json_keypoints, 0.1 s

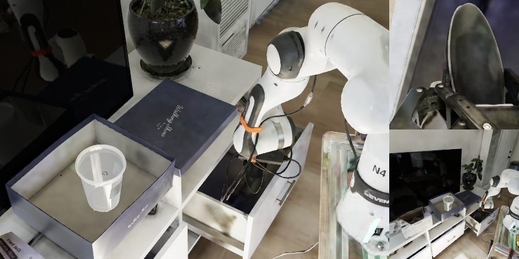R 269 -481 254, 4 -11 -99, 100 5 4, 69. Camera 218 695 1490, 16 -72 -68, -98 -22 0
{"arm": {"points": [263.3, -467.8, 373.3, 224.3, -483.4, 252.4, 313.1, -478.6, 255.8]}}

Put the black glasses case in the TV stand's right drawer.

{"arm": {"points": [264.5, -466.1, 364.2, 246.7, -480.6, 243.8, 296.3, -476.9, 246.3]}}
